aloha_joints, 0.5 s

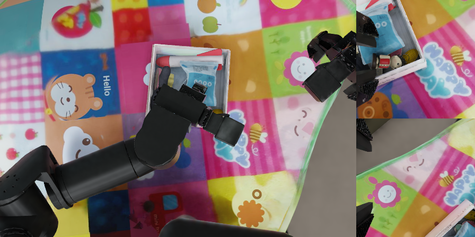R joints -64 -69 72 -109 14 5 82, 427 -318 193, 2 -1 -100, 83 56 1, 82. L joints -46 22 -77 -104 -48 42 -79, 419 -19 89, 23 -15 -96, -80 53 -27, 38. Camera 160 43 1133, 22 -2 -98, -10 -99 0
[-0.795, 0.390, -1.337, -1.816, -0.846, 0.725, -1.373, 0.46, -1.123, -1.206, 1.259, -1.906, 0.243, 0.092, 1.423, 1.00]

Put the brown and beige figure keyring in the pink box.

[-0.811, 0.414, -1.328, -1.887, -0.860, 0.750, -1.432, 0.48, -1.123, -1.206, 1.259, -1.906, 0.243, 0.092, 1.423, 1.00]
